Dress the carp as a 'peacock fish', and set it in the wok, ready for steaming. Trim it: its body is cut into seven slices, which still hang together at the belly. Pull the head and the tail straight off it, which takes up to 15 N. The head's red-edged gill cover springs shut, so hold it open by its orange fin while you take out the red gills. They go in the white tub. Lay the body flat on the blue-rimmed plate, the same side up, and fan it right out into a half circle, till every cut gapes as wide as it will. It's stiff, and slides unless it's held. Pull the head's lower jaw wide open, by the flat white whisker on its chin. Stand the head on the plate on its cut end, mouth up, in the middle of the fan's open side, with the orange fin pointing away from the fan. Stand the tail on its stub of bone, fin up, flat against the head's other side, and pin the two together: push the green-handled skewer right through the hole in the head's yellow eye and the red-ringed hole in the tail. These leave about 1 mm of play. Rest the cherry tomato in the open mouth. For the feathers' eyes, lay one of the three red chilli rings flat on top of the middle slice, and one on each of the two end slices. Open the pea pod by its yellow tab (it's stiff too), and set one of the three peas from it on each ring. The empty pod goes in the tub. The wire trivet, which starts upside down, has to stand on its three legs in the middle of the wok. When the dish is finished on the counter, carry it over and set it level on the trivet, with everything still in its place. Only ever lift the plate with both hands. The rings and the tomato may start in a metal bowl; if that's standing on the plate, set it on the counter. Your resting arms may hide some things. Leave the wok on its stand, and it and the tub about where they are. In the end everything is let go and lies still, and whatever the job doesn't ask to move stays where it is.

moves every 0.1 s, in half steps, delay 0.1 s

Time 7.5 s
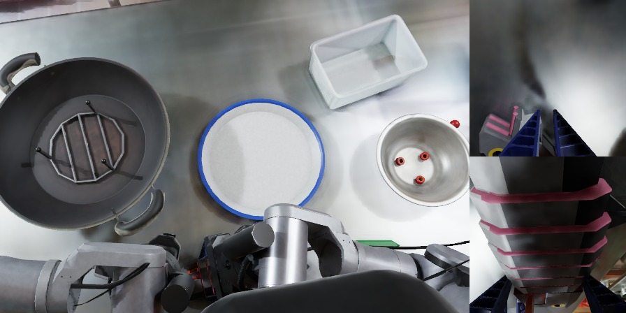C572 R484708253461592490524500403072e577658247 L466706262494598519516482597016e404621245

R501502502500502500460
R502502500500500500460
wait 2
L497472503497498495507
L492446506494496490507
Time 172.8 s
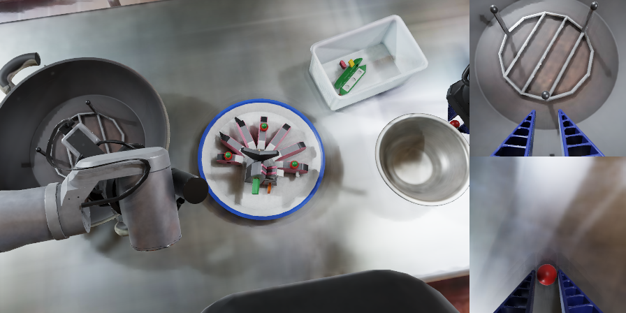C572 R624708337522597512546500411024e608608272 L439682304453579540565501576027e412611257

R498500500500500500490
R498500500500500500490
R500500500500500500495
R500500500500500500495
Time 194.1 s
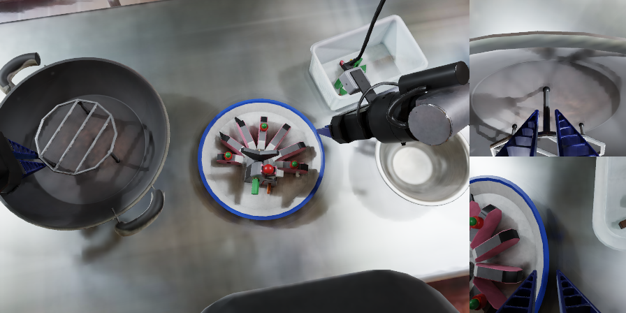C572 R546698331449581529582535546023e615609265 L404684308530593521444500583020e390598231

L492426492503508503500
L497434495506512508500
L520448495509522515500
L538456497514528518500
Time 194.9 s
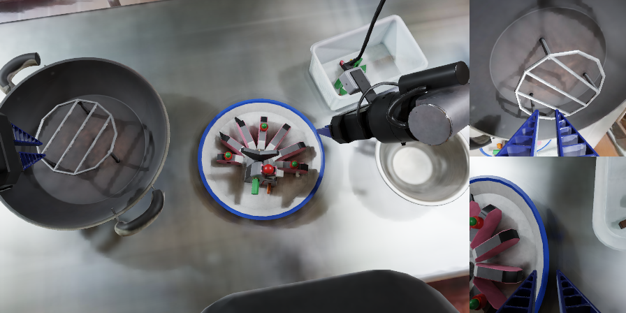C572 R546698331449581529582535546023e615609265 L416664307516595528473477594020e389585225

L649502499518544525500e514526551
L647506496516542525500e524538568
L647512492516540527500
L647516490517542529500
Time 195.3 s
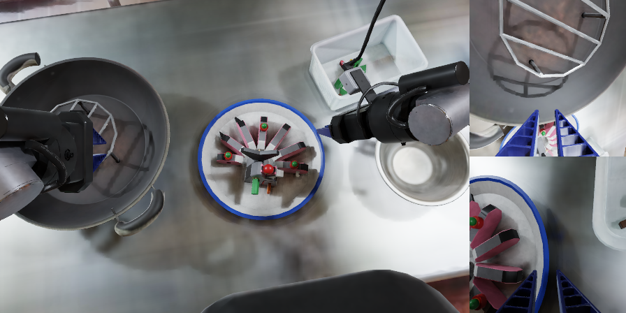C572 R546698331449581529582535546023e615609265 L448665308505592539510461592020e395590238

L638528478517544529500
L628536469517544529500
L604552456515540529500e578566576
L589562451513540528500e579574562
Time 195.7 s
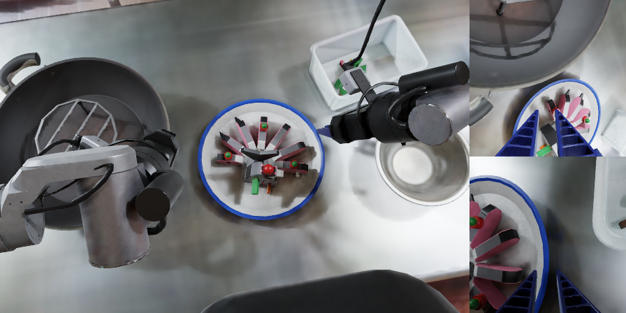C572 R546698331449581529582535546023e615609265 L471670304499587549541455580020e407598254

L567582441510538525500
L550590441512536526500
L528594456508532525500
L519590476505528522500
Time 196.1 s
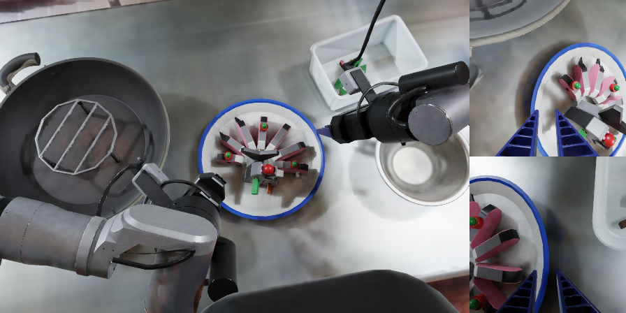C572 R546698331449581529582535546023e615609265 L484685295498581559568458561020e420611262

L504572501504520516500
L502556509501516511500
L498528510500508506500
L500510502e499512496
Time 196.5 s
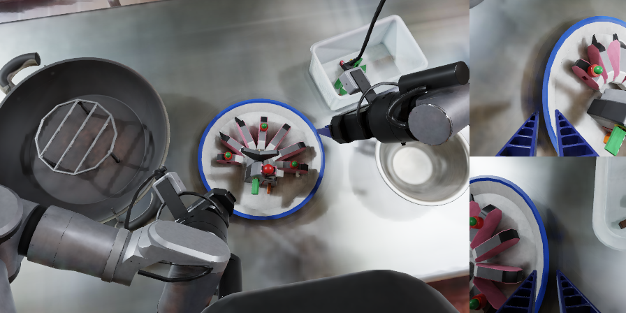C572 R546698331449581529582535546023e615609265 L485698295498579561580464549020e425618263

Le497510495
hold
hold
hold
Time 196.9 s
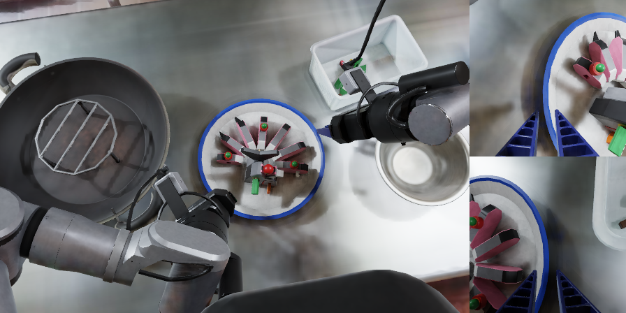C572 R546698331449581529582535546023e614610265 L486699295498579561580464549020e425619262

R493510504 L497514512
R488518505 L494524523
R491514504 L494522517
R494512507 L497518514
R492512508 L499518512
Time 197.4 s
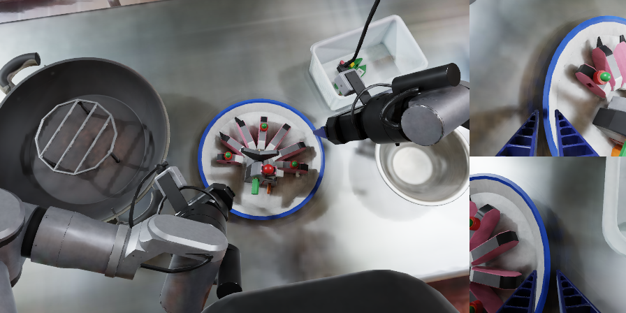C572 R544701331449581529582535546023e613612266 L485702299498579561580464549020e425620262

R491514504 L499518510
R495508505 L500514506
R495508505 L501508502
R495508505 L502504499
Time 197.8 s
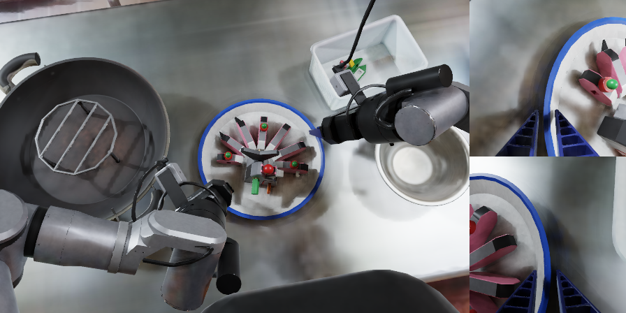C572 R542703332449581529582535546023e612614267 L484705301498579561580464549020e425621262

R493510502500500502500 L503502497
R495510505 L503502497
R495510505 L503502497
R497506503500500500477 L501502496500500500480
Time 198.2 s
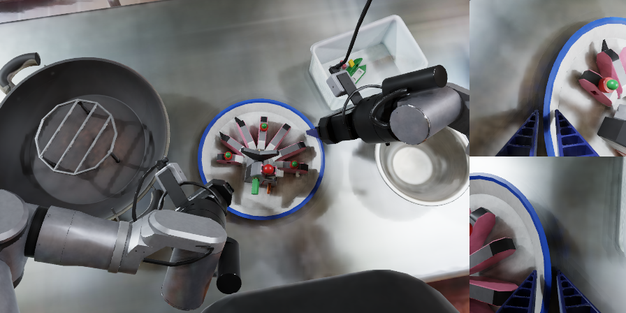C572 R541705333448581528581536546023e610615268 L485705301498579561580464549020e425621262

R500502502500500500477 L500502498500500500480
R504502501500500500487 L499502498498498500490
R504500501500500500487 L499502498498498500490
R504502501500500498487 L499502498500500500490
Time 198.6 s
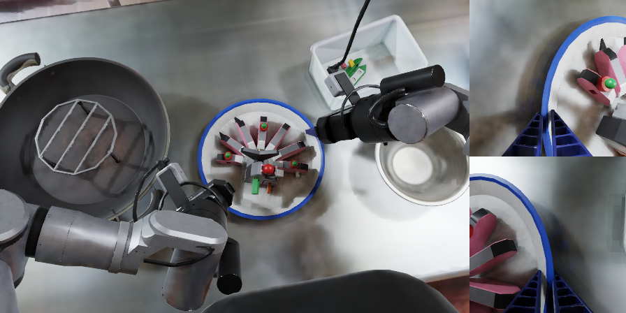C572 R540705333448580528581537546013e610616268 L485705301498579561580464549011e425621262

R504502501
R504500501
R504500501
R504502501
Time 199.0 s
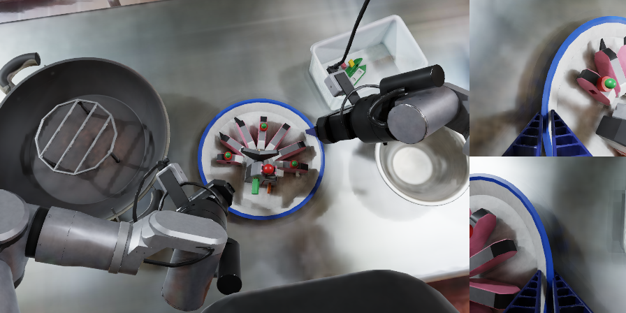C572 R540705333448581528581536546014e610616268 L485705301498579562579464549011e425621262

R504502501
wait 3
R504492501 L499494498
R504484501 L499486498
R503468503 L500470500
R502456509 L499456506
R501440511 L498442510
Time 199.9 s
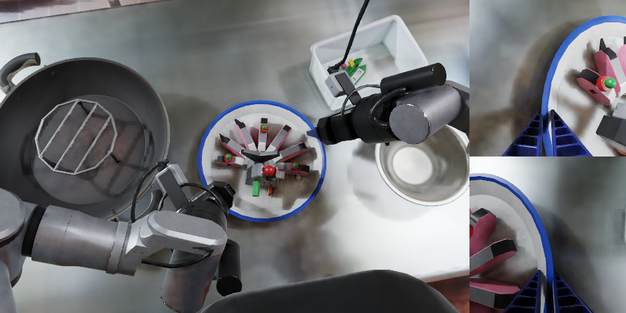C572 R540703331448581527581537546014e611613268 L485702299498580560580464549011e425619262

R504434509 L498434508
R503424511 L500426508
R502420509 L498422508e489474501
R502418509 L498420508e487474501
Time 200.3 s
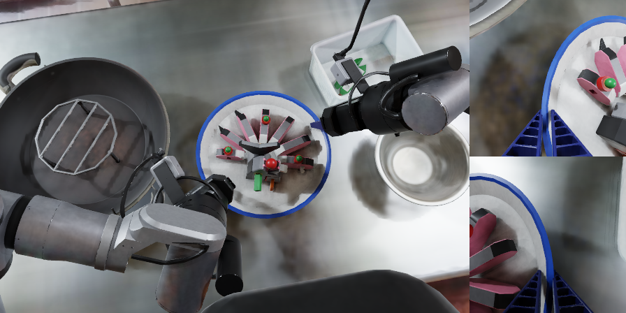C572 R540691331448581527581537546014e613607268 L485690300498580560580465549011e423612264

R502418509 L499422506
R502420509 L499422506
R501418511e511474490 L498420508
R485428509e502482499 L481428510
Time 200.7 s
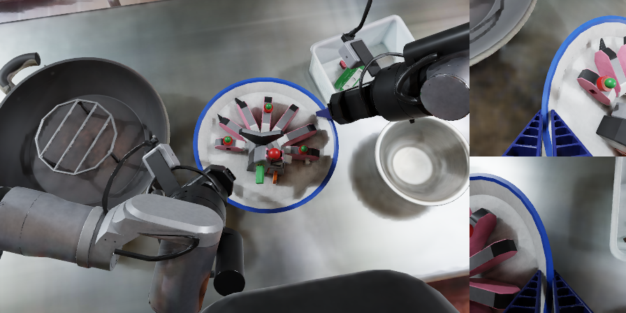C572 R540674331448581527581536546014e615599267 L485674299498580560580465549011e420605263

R469436509504504501490 L462436511
R449458507 L442460510502502500490
R436476506504502501490 L431478511
R460490504 L455492505
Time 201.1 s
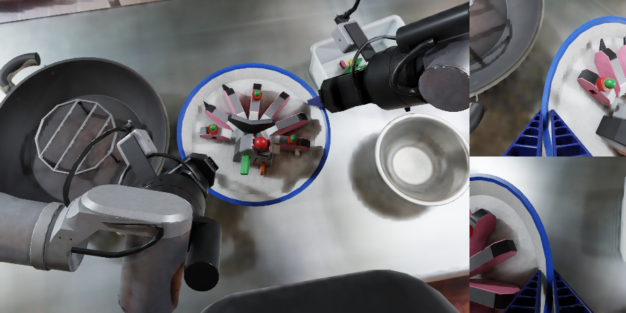C572 R533667332449581528582537544014e613598269 L477666301499579561580464548011e413598259

R460494502502502500490 L455496505502502500490
R446496503 L438494509
R456492503 L451494506
R460492502502502500490 L453494507502502500490
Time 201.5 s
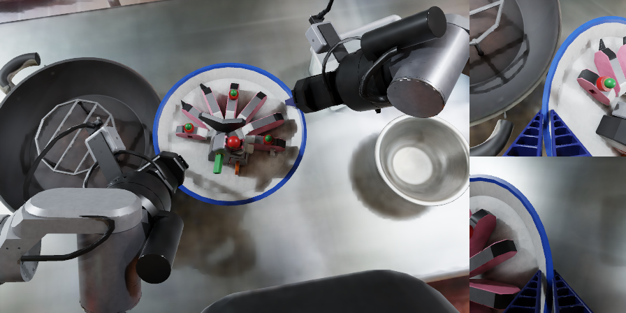C572 R523666332449581529582537543013e608600274 L467666302500580561581465547010e402594249

R448496503 L440494509
R456492503 L452494508
R458494502502502500490 L454494509502500500491e473494454
R446496503500506498490 L439494511502504500491e465488435
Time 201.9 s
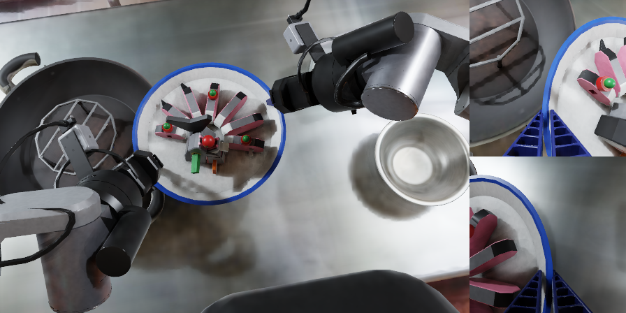C572 R514667332450581531584536541012e602602278 L457666302502580561582465544009e395591239

R454492501e468518519 L450494510
R456492503e469518517 L454492511
R446494503501504502490 L441490512502504499491
R456492501 L452490510
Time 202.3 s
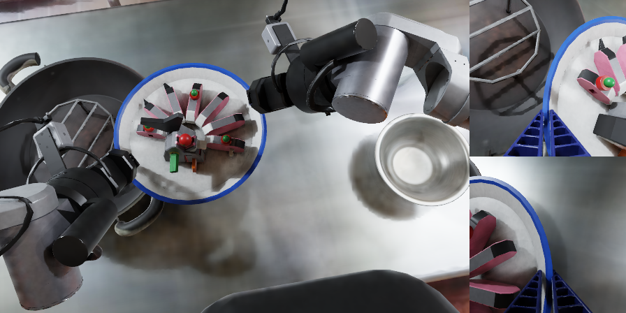C572 R503667332451581532585536539012e595604282 L445666303503580560583465543009e390588229

R456492501 L454492511
R443496504500504500490 L441494512502504500492
R454494501 L452492510
R454492501 L452492510
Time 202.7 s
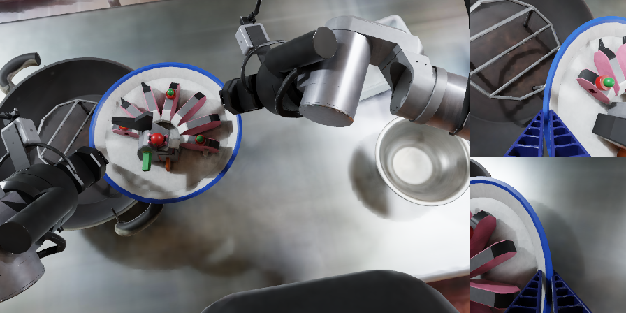C572 R495666332451581532585536538012e588606285 L437666304504580560584465542008e388584221

R442494502502502500490 L441492514504502501492
R452492500 L451492512
R455492499500502500490 L454492511504502501492
R442496500 L441490512
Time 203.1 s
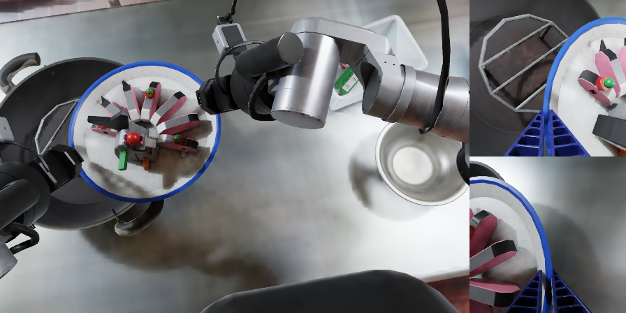C572 R487666332452581534586536537012e580607288 L428666305504580560584465541008e387582216

R452492500e459512506 L449490512
R455492499501502502490e462512505 L453490513504502501492
R442494500500504502490 L441490514502506500492
R424492497501504502490 L420490515
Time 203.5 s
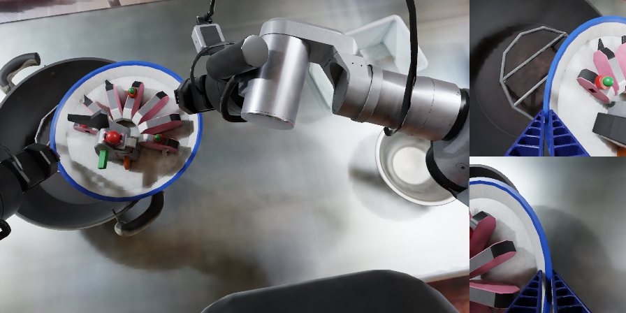C572 R475667331453581534587536535011e570608289 L416666305506580559585465538008e387579211

R426492500 L421490517504502501493
R455494499 L453490513
R454494501500502502490 L453490513
R444496500 L445490515504504501493
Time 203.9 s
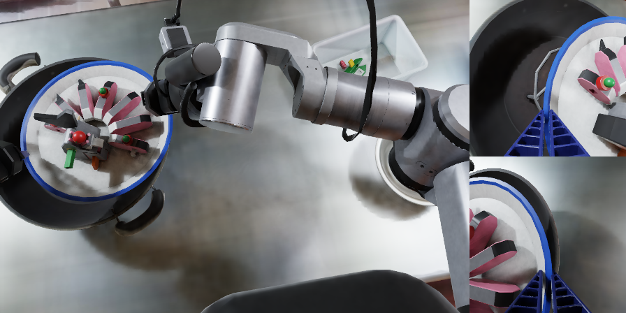C572 R465666331453581536587536533011e560608290 L405666306507580559586465537008e387578209

R451494498 L451492512
R461498498502502500490 L460496512
R463506499 L464500513
R461506498 L462502513504502501493
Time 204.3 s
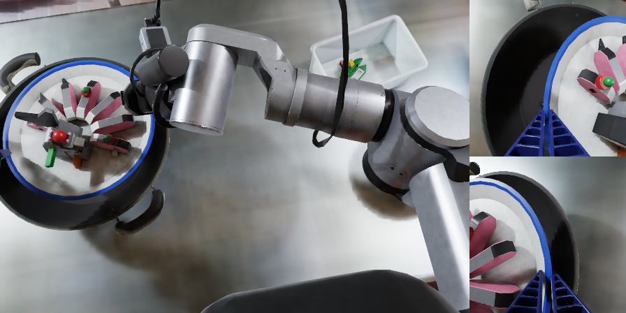C572 R457667331454581537588535532011e551608289 L396667307508580559586465536008e387579208

R477502500 L478496513
R485506500500500502490 L485500511
R490512499 L491506510
R490514499 L491508510
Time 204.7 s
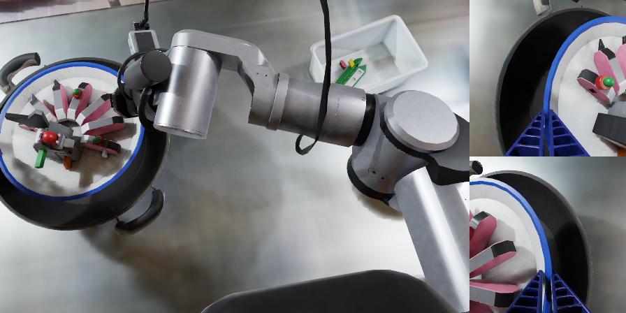C572 R453670331454581537588536531011e546609288 L392670307508580560587465535008e387580209

R490510499 L491504510
R492506500 L494500509
R494506499 L496502509
R496508499 L498502510
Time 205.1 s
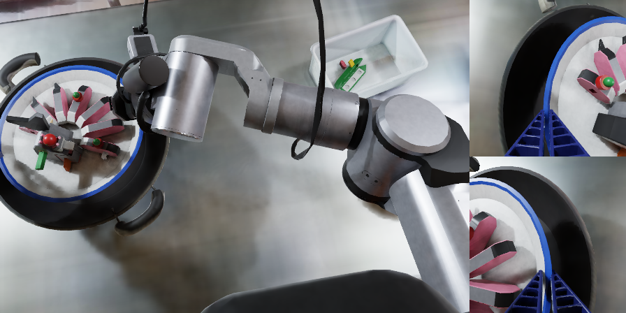C572 R452672331454581537588536531011e545610287 L391672308508580560587465535007e387581210

R496510499 L498504508
R494506499 L498500508
R496500499 L498494510
R496496499 L498492510
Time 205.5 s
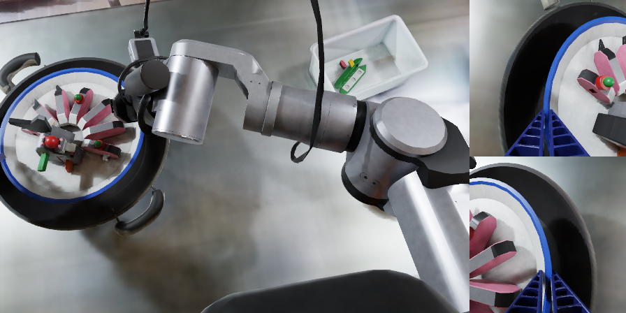C572 R452674331454581537588536531011e545611287 L391674308508580560587465535007e387582211

R496496499 L498490510
R496496499 L498490508
R496496499 L498490508
R498496500 L500492508
R498496500 L500492508
L500494506
L501496504
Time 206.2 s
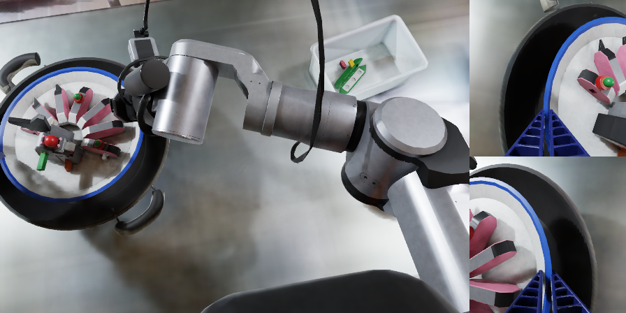C572 R452674331454581537588536531011e545611287 L391673308508580560587465535007e387582211

L501496504
L501498502
hold
hold
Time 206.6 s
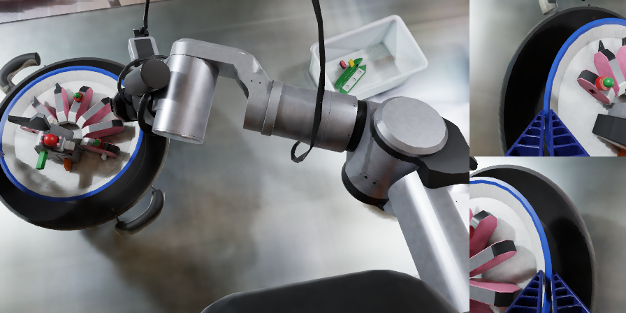C572 R452674332454581537588536531011e545611287 L391673309508579560587465535007e387582211

hold
R499504498
R499506498501502502490 L502502500
R499508498
R500510498 L502504499500500502493
R500510500 L502508499
R500510500 L502510499
